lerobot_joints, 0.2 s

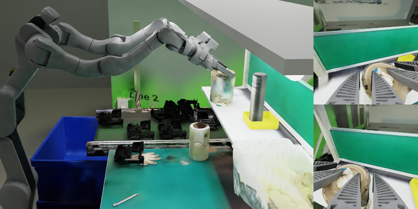R joints 16 5 -10 -60 3 -67 9, 876 -47 538, 81 27 -53, 31 -95 -1, 34. L joints -17 3 21 -60 -25 65 2, 875 51 541, 81 -26 -53, -31 -95 0, 33. Camera 440 -1764 1007, 5 94 -34, 100 -5 0
{"right_j1.pos": 15.5, "right_j2.pos": 5.3, "right_j3.pos": -9.8, "right_j4.pos": -59.8, "right_j5.pos": 2.8, "right_j6.pos": -66.6, "right_j7.pos": 9.0, "right_grip.pos": 29, "left_j1.pos": -17.3, "left_j2.pos": 3.1, "left_j3.pos": 20.5, "left_j4.pos": -60.1, "left_j5.pos": -25.2, "left_j6.pos": 65.3, "left_j7.pos": 2.0, "left_grip.pos": 28}

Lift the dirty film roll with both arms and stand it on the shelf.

{"right_j1.pos": 13.1, "right_j2.pos": 4.6, "right_j3.pos": -10.1, "right_j4.pos": -66.0, "right_j5.pos": 2.6, "right_j6.pos": -67.8, "right_j7.pos": 9.1, "right_grip.pos": 34, "left_j1.pos": -17.6, "left_j2.pos": 3.4, "left_j3.pos": 19.8, "left_j4.pos": -62.3, "left_j5.pos": -25.5, "left_j6.pos": 67.7, "left_j7.pos": 2.5, "left_grip.pos": 33}
